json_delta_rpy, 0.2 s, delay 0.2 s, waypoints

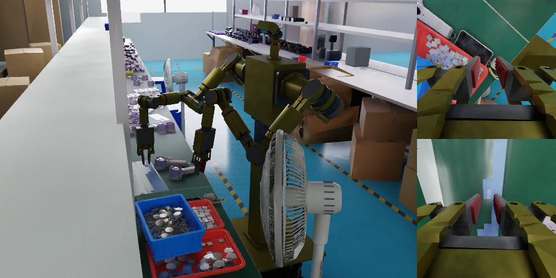R 586 -312 34, 1 -1 -100, -100 -3 -1, 23. L 436 162 160, 11 -12 -99, -87 -50 -3, 27. Camera 949 1676 891, -32 -88 -34, -94 34 0

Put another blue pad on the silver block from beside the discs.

{"right": {"position": {"x": -0.5, "y": 0.2, "z": -3.9}, "rotation": {"roll": 0.1, "pitch": -0.3, "yaw": 0.7}, "grip": 0.30}, "left": {"position": {"x": -0.3, "y": -0.3, "z": -0.4}, "rotation": {"roll": -0.3, "pitch": 0.0, "yaw": 0.0}}}
